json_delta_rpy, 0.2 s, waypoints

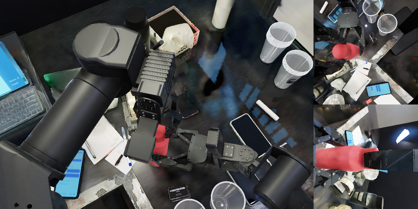R 455 -10 164, 51 82 -27, 85 -53 0, 60. L 451 -20 258, 1 0 -100, 55 84 0, 46. Camera 222 50 889, 42 -13 -90, -29 -96 0

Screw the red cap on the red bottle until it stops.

{"right": {"position": {"x": -0.5, "y": 0.2, "z": 2.0}, "rotation": {"roll": 0.0, "pitch": 0.0, "yaw": 9.5}, "grip": 0.42}, "left": {"position": {"x": -0.2, "y": -0.3, "z": 0.1}, "rotation": {"roll": -0.1, "pitch": 0.1, "yaw": 0.0}, "grip": 0.29}}
